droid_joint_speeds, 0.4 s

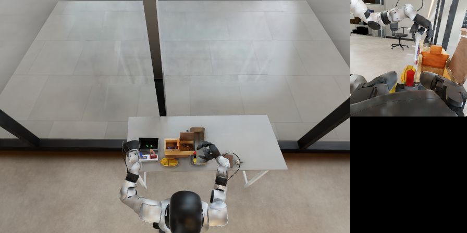R joints -25 -10 -16 14 -14 14 43, 341 -79 127, -20 98 -6, 97 21 8, 34, tips -21 78 124, -20 120 117, -53 60 56. L joints -24 49 -12 -4 51 39 -50, 325 274 115, -7 -7 -100, 98 18 -8, 37, tips 3 60 128, 3 105 132, 42 40 58. Camera -97 22 1204, 53 4 -85, 5 -100 -1

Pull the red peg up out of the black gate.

[0.03, 0.15, 0.10, 0.04, -0.07, -0.08, -0.16, 0.67, 0.000, 0.000, 0.000, 0.000, 0.000, 0.000, 0.000, 0.000, 0.000, 0.00, 0.00, 0.00, 0.00, 0.00, 0.00, 0.00, 0.62, 0.000, 0.000, 0.000, 0.000, 0.000, 0.000, 0.000, 0.000, 0.000]
